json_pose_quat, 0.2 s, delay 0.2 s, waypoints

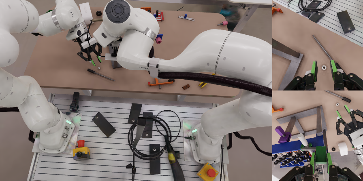R 313 93 288, 44 15 -89, -7 99 13, 24. L 306 213 73, -50 -40 -76, -63 78 0, 30. Camera -258 -27 1010, 40 1 -92, 6 -100 1
{"right": {"position": [0.313, 0.093, 0.288], "rotation": [0.226, -0.017, 0.971, 0.072], "gripper": 0.024}, "left": {"position": [0.306, 0.213, 0.073], "rotation": [0.324, 0.313, -0.886, 0.113], "gripper": 0.030}}

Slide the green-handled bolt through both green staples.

{"right": {"position": [0.314, 0.127, 0.271], "rotation": [0.250, -0.118, 0.958, 0.075], "gripper": 0.000}, "left": {"rotation": [0.323, 0.313, -0.886, 0.113]}}
